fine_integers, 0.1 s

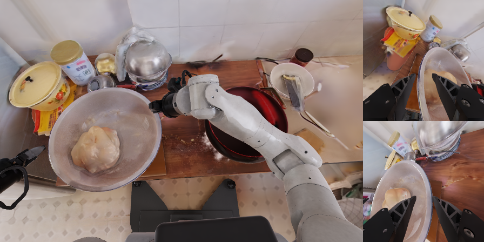R 430 94 190, 32 57 -76, 25 -82 -51, 41. L 302 484 186, 75 -21 -63, 26 -78 57, 41. Camera 103 30 784, 43 -3 -90, -7 -100 0
42958,9445,19018,-24942,-1909,-5155,4055,30182,48421,18622,23994,6790,10090,4051

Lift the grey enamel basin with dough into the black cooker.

42779,10025,17082,-24970,-1913,-5090,4008,30176,47658,16760,23987,6790,10045,3991
